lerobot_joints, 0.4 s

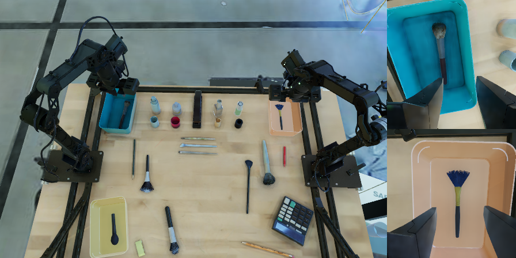R joints -62 86 60 -56 4 28, 258 -342 116, 16 -1 -99, -2 -100 0, 43. L joints 65 91 76 -74 5 -12, 245 320 163, -2 -9 -100, -23 -97 9, 30. Camera -297 22 1046, 41 1 -91, 2 -100 0
{"right_j1.pos": -61.9, "right_j2.pos": 85.9, "right_j3.pos": 60.5, "right_j4.pos": -55.7, "right_j5.pos": 4.4, "right_j6.pos": 27.7, "right_grip.pos": 54, "left_j1.pos": 65.1, "left_j2.pos": 90.6, "left_j3.pos": 76.0, "left_j4.pos": -74.2, "left_j5.pos": 5.2, "left_j6.pos": -12.0, "left_grip.pos": 37}

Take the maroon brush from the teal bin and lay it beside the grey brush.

{"right_j1.pos": -61.9, "right_j2.pos": 85.9, "right_j3.pos": 60.5, "right_j4.pos": -55.7, "right_j5.pos": 4.4, "right_j6.pos": 27.7, "right_grip.pos": 54, "left_j1.pos": 68.6, "left_j2.pos": 87.8, "left_j3.pos": 73.6, "left_j4.pos": -74.4, "left_j5.pos": 5.6, "left_j6.pos": -14.2, "left_grip.pos": 37}
